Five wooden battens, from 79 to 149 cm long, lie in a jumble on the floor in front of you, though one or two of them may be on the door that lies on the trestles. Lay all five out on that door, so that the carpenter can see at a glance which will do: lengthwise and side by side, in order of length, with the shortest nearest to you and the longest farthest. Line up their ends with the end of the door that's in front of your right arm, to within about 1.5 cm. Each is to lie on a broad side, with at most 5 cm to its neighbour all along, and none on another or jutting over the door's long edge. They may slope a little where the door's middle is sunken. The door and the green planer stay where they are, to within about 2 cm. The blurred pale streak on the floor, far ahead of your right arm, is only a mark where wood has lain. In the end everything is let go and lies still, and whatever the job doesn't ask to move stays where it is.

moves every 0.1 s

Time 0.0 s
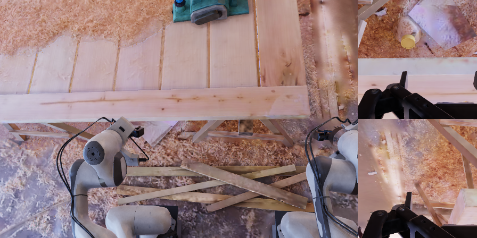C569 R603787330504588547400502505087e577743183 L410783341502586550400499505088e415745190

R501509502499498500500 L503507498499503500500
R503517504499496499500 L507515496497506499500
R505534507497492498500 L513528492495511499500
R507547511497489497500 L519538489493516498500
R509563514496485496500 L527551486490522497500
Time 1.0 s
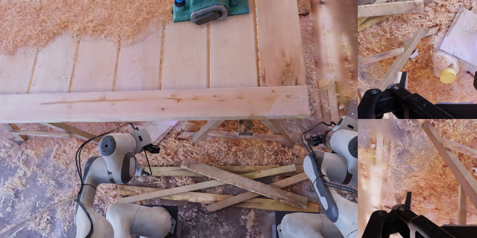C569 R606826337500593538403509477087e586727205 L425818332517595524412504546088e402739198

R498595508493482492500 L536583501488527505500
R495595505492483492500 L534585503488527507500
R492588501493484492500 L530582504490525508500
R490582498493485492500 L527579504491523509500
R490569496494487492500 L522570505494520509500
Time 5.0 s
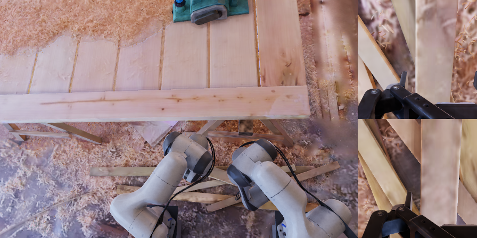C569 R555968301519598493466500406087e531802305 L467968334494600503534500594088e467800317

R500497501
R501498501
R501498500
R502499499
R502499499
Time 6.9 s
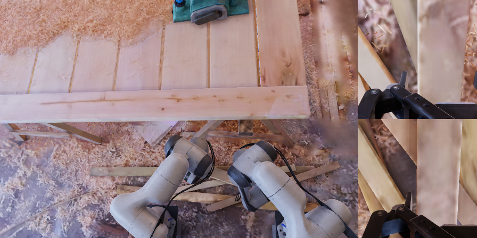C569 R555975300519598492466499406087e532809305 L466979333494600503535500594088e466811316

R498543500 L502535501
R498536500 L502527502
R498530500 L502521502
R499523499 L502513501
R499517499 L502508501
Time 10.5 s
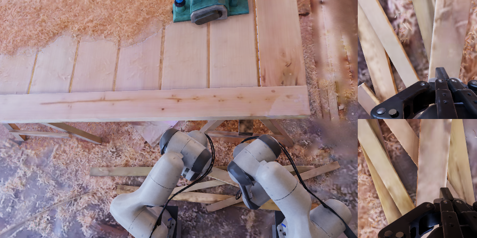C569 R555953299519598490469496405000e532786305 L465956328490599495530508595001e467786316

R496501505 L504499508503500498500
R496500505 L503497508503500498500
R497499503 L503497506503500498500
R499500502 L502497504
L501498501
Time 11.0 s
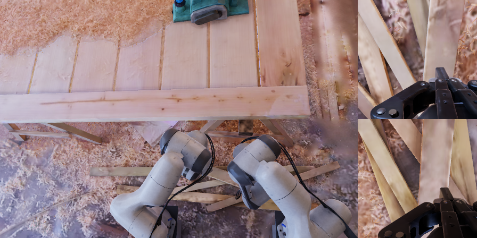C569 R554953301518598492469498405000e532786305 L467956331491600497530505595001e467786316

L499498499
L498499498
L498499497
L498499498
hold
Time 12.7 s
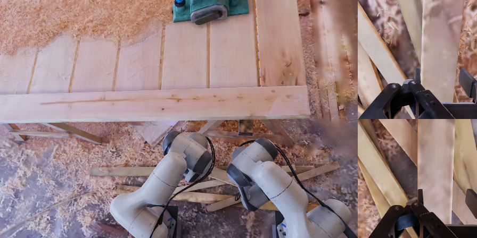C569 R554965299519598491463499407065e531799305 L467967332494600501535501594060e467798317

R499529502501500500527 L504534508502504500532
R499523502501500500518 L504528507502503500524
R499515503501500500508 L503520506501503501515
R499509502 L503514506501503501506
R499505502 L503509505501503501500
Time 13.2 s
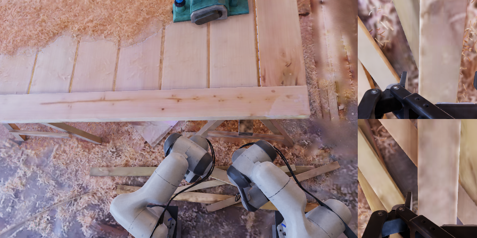C569 R554972299519598492464499407088e531806305 L468973333495600502535500594088e467805317

R499503502 L502507504
R499502501 L501506504
R499502501 L501506503
L501506502
L501505501
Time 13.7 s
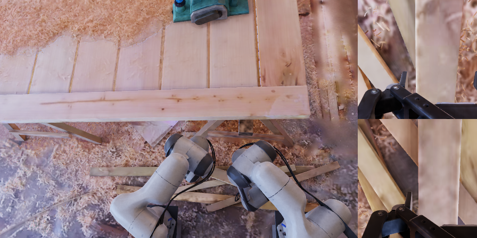C569 R554972300519598492463499407088e531806305 L468974334494600503537499593088e467806316

L500503500
hold
hold
R502499501
R502499501
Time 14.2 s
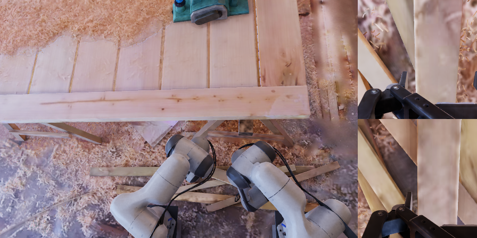C569 R553973299519598492463500407088e530807304 L468975334494600503538499593088e468807316

R502499501
hold
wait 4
R500507500 L500505500
R501514500 L501513500500498499500
R501524500 L501522500
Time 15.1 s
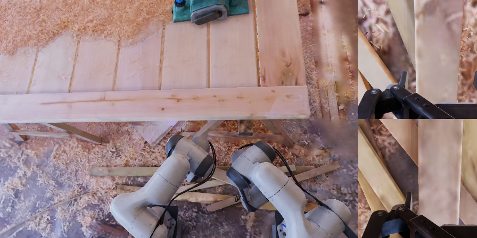C569 R554974300519598492463500407088e530808304 L468976334493600503538500593088e468808316

R501532501 L501531499
R500534501 L501535499
R500533501 L501536499
R500527501 L502531500
R499522501 L502525500
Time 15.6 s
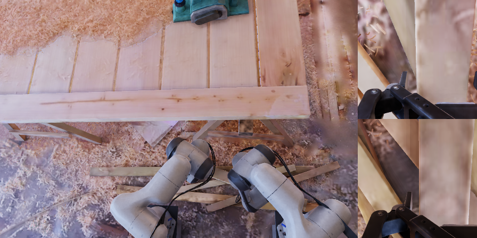C569 R554983300519598493464500407088e531817303 L468985333493600503538500592088e467816315

R499514500 L503518500
R499509500 L503512500
R499505500 L502508500
R500503500 L502506500
R500503499 L501506499
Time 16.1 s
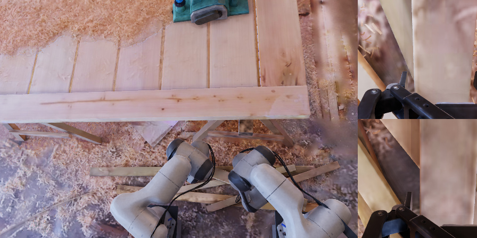C569 R554985300518598493464501407088e532819302 L468987334493600503538500592088e466819314

R500503499 L501505498
R500502499 L501504498
L501503499
hold
hold
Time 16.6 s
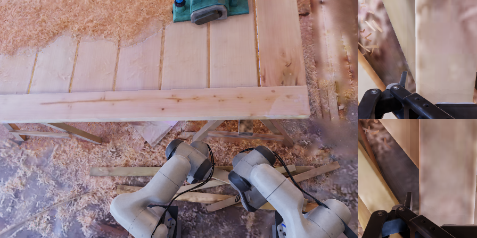C569 R554986300519598492463500407087e532819302 L468989333494600503536500593088e466820314

hold
hold
hold
R500500500501500500460 L500499500500500500460
R500500500501500500460 L500499500500500500460
R500500500501500500460 L500499500500500500460
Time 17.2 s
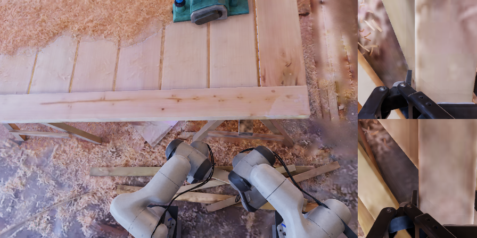C569 R554986300519598492463500407071e532819302 L468989334494600503536500593072e466820314

R500500500501500500460 L500499500500500500460
R500500500500500500460 L500499499500500500460
R500500500500500500460 L500499499500500500460
R500500500500500500460 L500499499500500500460
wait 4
R500495500 L500494499
R500489500 L500488499
R499479500 L500478499
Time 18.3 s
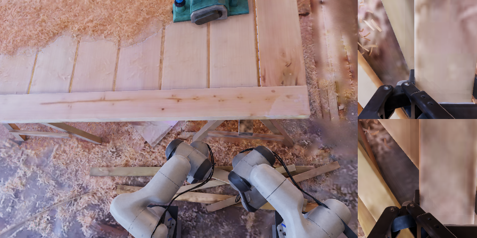C569 R554986300519598492463500407068e531819302 L468988334494600503536499593069e466819315

R499469500 L500469499
R500456500 L500456499
R500445500 L500447499
R500434500499499500490 L499437496498499501490
R500426501498498501490 L498429493498498502490
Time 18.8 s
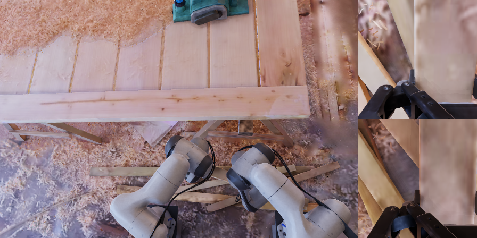C569 R555976300520598493464500407068e530809303 L468977334495600503536499593069e467808316

R500417501497496501490 L497420488496497502490
R500409501496495502490 L496413484495495502490
R501402500495494503490 L495406479494494503490
R501396499493493503490 L495401475493493503490
R503393498493493503490 L497398473492493503490
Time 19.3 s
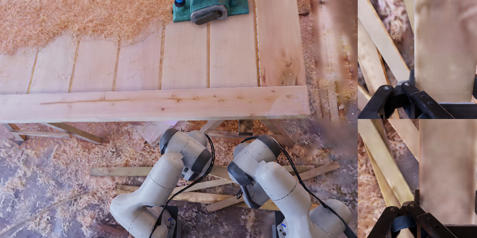C569 R555950302519598491469497405068e533783304 L467951330493600499530503595069e466782315

R504390497493493503490 L499396472493493503490
R504391497494493503490 L500397472494493502490
R504393496495493503490 L501399472494493502490
R505397496496494503490 L502403473495494501490
R505400496497494503490 L504406475496494501490
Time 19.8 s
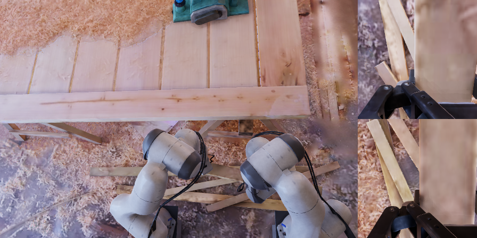C569 R558919302520597486477491403068e544749294 L468919323491599493522509597069e458750303

R505405496498494503490 L504411477497495500490
R504409495499495503490 L504415477498495500490
R503415495499495504490 L503420478499495500490
R501420494500496505490 L503424479499496500490
R500423493500497505490 L502427481499497500490
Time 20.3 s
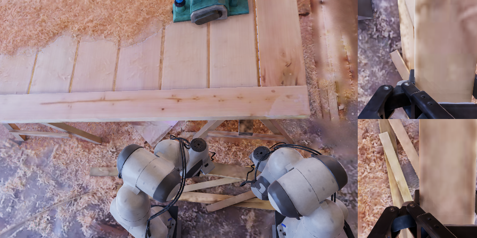C569 R562892303523596485483489402068e563725271 L470893318491599491516511598069e443728283

R500425493500497505490 L502428482499497500490
R499423495500497506490 L502426484500497500490
R499422497501497506490 L502424485500497499490
R500418500502497506490 L503420488501496499490
R501415502503497506490 L504417489502496498490
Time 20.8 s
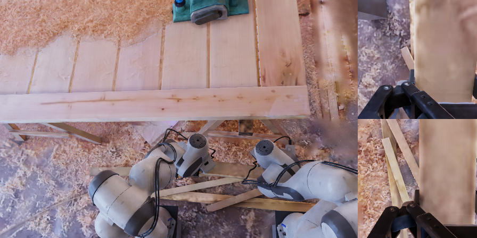C569 R562868302523596484487487402068e593718248 L470869314489599488513513598069e426718260

R501410505503496506490 L505412491503496498490
R501405509504495505490 L505408492503495498490
R500402512504495505490 L505405496503495498490
R499401513504495505490 L504403498503495498490
R497401516503496505490 L502404503503496498490
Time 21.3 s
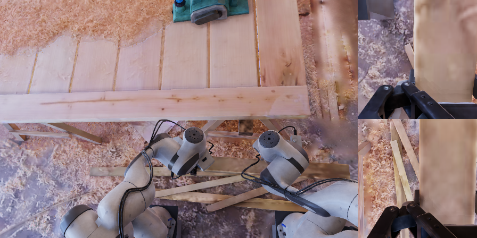C569 R563837305522597488491489401068e614724227 L470838312490599490508511599069e409719237

R494402519503496504490 L500405507503496498490
R490404524503497504490 L496407514502497498490
R486407528502497504490 L492409520502497498490
R482412532501498503490 L488414526
R479416535 L484419531
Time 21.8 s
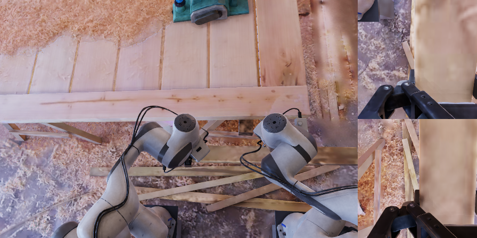C569 R560806313520598492495493400068e616726223 L467807317492599493504507600069e401722227

R474423539 L480425537
R471428544 L476430542
R467434548 L472436548
R464438552 L469440553
R461445554 L466448555
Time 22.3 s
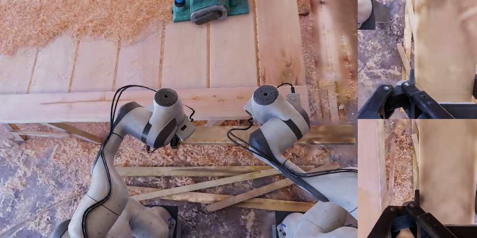C569 R550784328519598493496494400068e604720234 L457784331493600494503506600069e403721231

R459451554 L464454556
R457461554 L462462555
R455467554499500499490 L460469555
R455476552 L460477552499500501490
R454482549500499499490 L460483550500500501490
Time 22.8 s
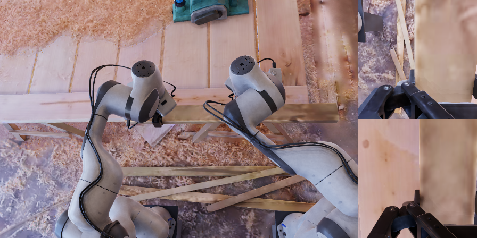C569 R535774347519598493496494400068e585717250 L442775350493600494503506600069e408718241

R457489545 L463490545
R460493541501500500490 L465495542501501501490
R466499536 L472501538
R471503532 L477506535
R477508527502500501490 L483512530502501500490
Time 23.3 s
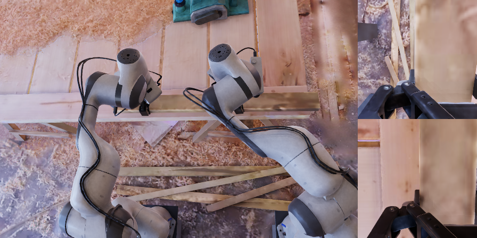C569 R523777359522597493496494400068e570720262 L430777362493600494503506600069e411717249

R481512524502500502490 L487515526
R485513519503500503490 L491517521
R488513515503500503490 L495518516
R491509510502500504490 L498515511
R493507507502500504490 L500512508
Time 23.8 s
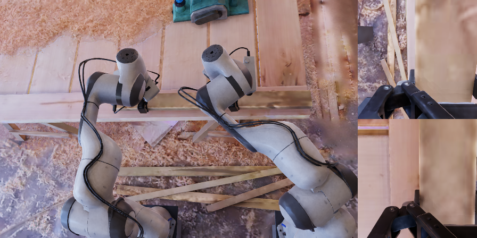C569 R520784364523597494496495400068e566722266 L426784367492600495503505600069e412717252

R494502505502500504490 L501506506
R495498504502500504490 L502502506
R495495504502500504490 L502499506
R495494504502500504490 L502498506
R495494504502500504490 L502498506
R495494504502500504490 L502498506
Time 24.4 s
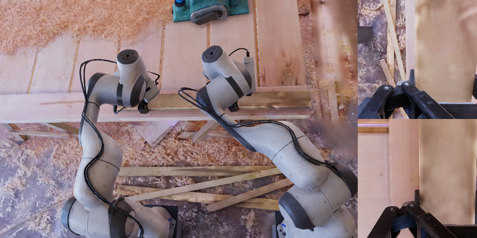C569 R520785364523597494496495400068e566722266 L426786367492600495503505600069e412717252

R496494503502500504490 L502498505
R496494501502500504490 L503498504
R496495500501500503490 L503499502
R497497499 L503499501
R497499498 L503499500
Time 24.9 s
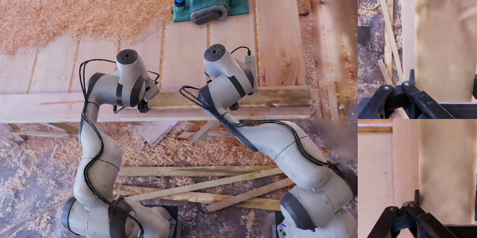C569 R519784365520598496495496400068e566722266 L426785368492600497503504600069e412717252

R497500498 L503499500
R497501499 L503499500
R497501499 L503499500
R497501499 L503499500
R497501499 L503499500
R497501499 L503499500
R497501499 L503499500
R497501499 L503499500
R497501499 L503499500
R499506500 L504503500501500500490
R500510500 L506507500
R501515500 L507512500
R503519499 L508516499
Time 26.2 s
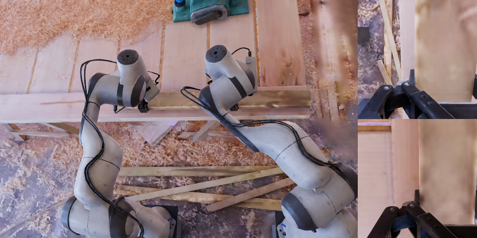C569 R519786365519598496495497400068e567721265 L426787369492600497504503600069e412717252

R503519499 L508517498
R502517498 L508516497
R502514499 L507512497
R501511499 L506509496
R501508499 L506506496
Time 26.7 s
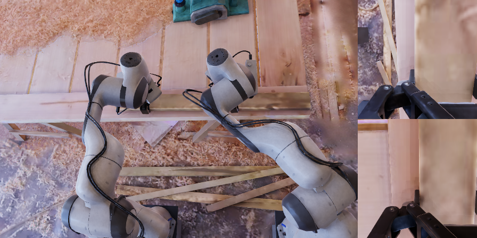C569 R520790365519598496494497400068e568721265 L427791369492600497504504600069e412717253

R501507499 L506504496
R501507499 L506503496
R501506499 L506502496
R501506499500498498514 L506502496501499499514
R501506499500498498512 L506501496501499499512
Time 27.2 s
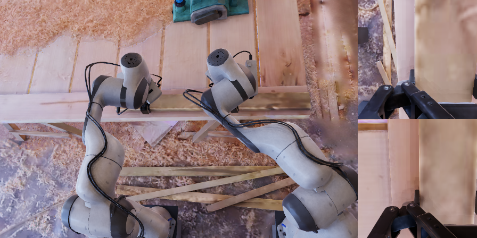C569 R519791365518598496495497400072e568721265 L427792369492600497504504600072e412717253

R501506499500498498512 L506501496501499499512
R504506498500499497505 L503501497501499499505
R511505500499500497500 L497501497
R514503502499501497500 L494501497
R512501503 L493501497
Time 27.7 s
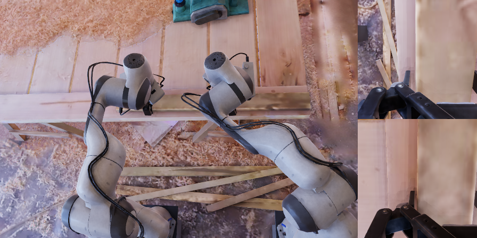C569 R518792364519598497496497400080e568721265 L430792368493600497505503600080e412717252

R509499502 L494502498
R506498501 L496501499
R503498499 L498501500
R501499498
R500499498
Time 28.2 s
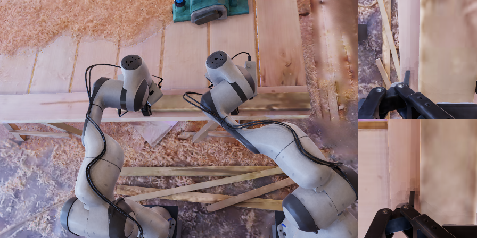C569 R520792365520598497496497400080e568721265 L428792368493600498504503600080e411717251

hold
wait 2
R499498500
R499498500
R499498501
hold
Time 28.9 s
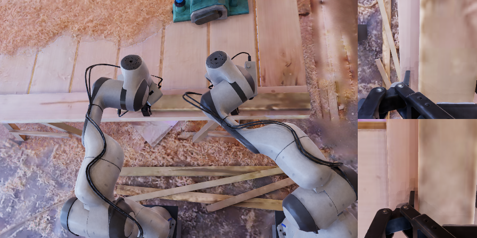C569 R520792365520598496496497400080e568721265 L428792368493600498503503600080e412717251

hold
hold
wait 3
R500491501 L500490501
R500481501 L500480501
R500471500 L500469499
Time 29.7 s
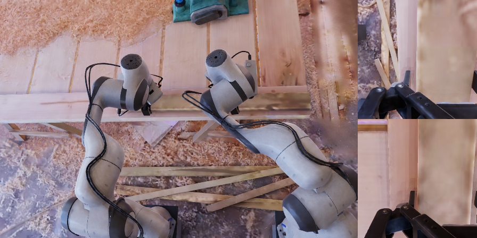C569 R520789364520598496496497400080e568721264 L429790369493600499504501600080e412717251

R500465500 L500461496
R508468492500499501500 L502463485499499500500
R515473485500499502500 L505468475
R530480470499498504500 L510475458499497500500
R541483458498497505500 L514480444500496499500
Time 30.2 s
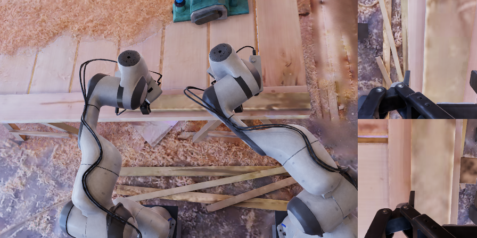C569 R524777360519598496497496400080e572720261 L431779364493600499502501600080e410717247

R552491447498496506489 L517488434501496499490
R557498440498496507489 L517496427502496499490
R559509437498495507492 L518509425501495500492
R559518436499495506500 L519520426501495500500
R560533436500494505500 L522536429500495500500
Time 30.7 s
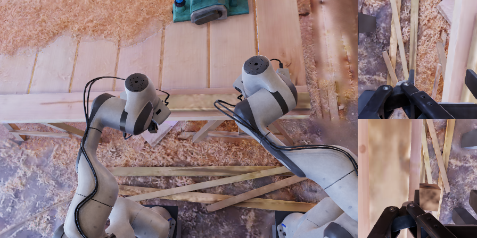C569 R544775341514599492502491400069e592717243 L439779343493600501497499600070e404721230

R560543437501494504500 L526549432500495499500
R559557442502494504500 L528563439500495499500
R557565447504494503500 L530573445501495498500
R554574456504494503500 L531580453501495498500
R551579463505495503500 L531584458500495498500
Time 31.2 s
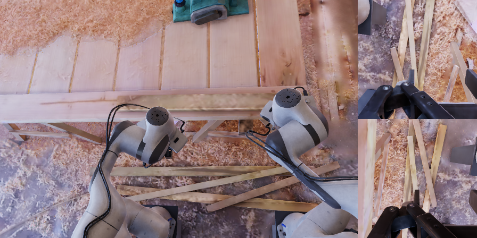C569 R567794322516598490508489401069e611724223 L449803323492600499491500600070e401726217

R547584472505495503500 L530587464500496497500
R544586478504495503500 L530588469499496497500
R541587485504495503500 L530588474499497497500
R538587490504496503500 L530589477498497498500
R537587494504496503500 L531590479497497498500
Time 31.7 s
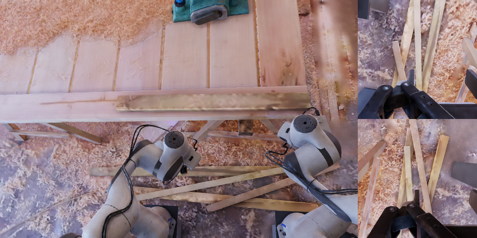C569 R585825315518598493513490401069e617730213 L459836314495600499486501599070e403724222

R536587496503496503500 L531591480496497498500
R535587499502496503500 L532591480495497498500
R535588501502497502500 L532592481495497499500
R536588504501497501500 L533591481495497499500
R537587505 L533591481495497499500
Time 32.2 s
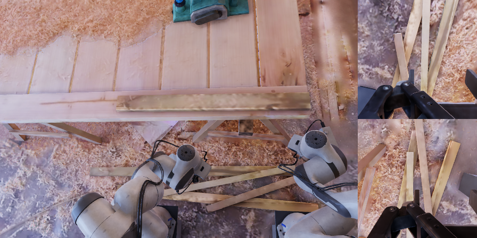C569 R598856315516599497519494402069e610725223 L469868308499600497482503598070e420717249

R537582506499498500500e443470619 L531586482495497499500
R538578506e428483637 L529581484495498499500
R538571508499498497500 L528573487496499499500
R539567511499498496500 L527568489497500499500
R543571513499498495500 L527570489497500499500
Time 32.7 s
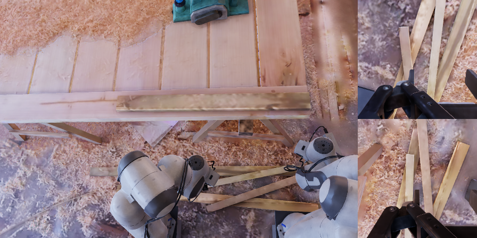C569 R608881316512599498522495402069e592721263 L477894301501600494477506597070e446727279

R545577512500498495500 L528573489497499499500
R545587510500497497500 L529580487498499498500
R544594510 L531586484499498499500
R543597512501498501500 L532589480500497499500
R540600515502498503500 L533591477501496500500
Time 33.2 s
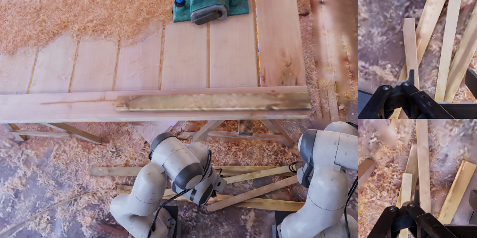C569 R623910319515599497525493403069e591745303 L486919295503600492476508597070e465752299

R537601516502497504500 L533589475502496501500
R536602517503497505500 L533587474504496502500
R534601518504498505500 L531585477505497503500
R532600518504498505500 L529585480506497503500
R527595516504498505500 L525581485506498503500
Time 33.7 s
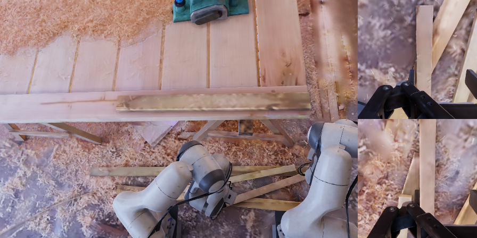C569 R637943322512599498530494405069e608778317 L497948283502600494470507595070e483783298

R522589516505499505500 L521577490507499503500
R516578513505499504500 L516569496506499502500
R511568511504500503500 L512562500506500501500
R505554509504500503500 L508550504504500501500
R502543507503501502500 L505541507504500501500
